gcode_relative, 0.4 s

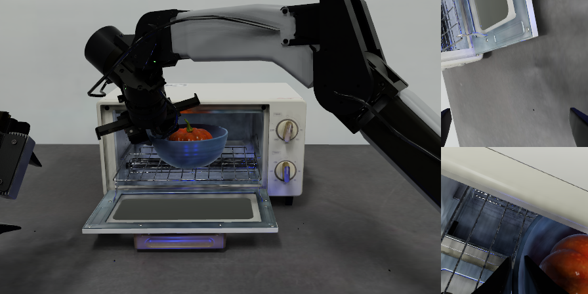R 400 133 137, 73 3 -68, 28 -93 25, 7. L 213 282 115, 76 -28 -59, -55 20 -81, 82. Camera -343 30 339, 96 -2 -28, -2 -100 0

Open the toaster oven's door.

T1 G91 G1 X0.0 Y0.5 Z-0.2 A0.0 B-0.1 C0.0 S22.9
T2 G91 G1 X0.0 Y0.0 Z0.0 A0.0 B0.0 C0.0 S82.5
